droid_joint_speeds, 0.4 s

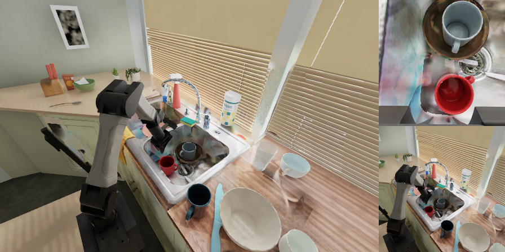R joints 38 130 76 -18 13 31, 337 245 -24, 37 0 -93, 9 -99 4, 28. Camera 47 -316 611, 53 60 -59, 77 -64 5

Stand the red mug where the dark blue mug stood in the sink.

[0.00, 0.00, 0.00, -0.01, 0.01, 0.00, 0.62]
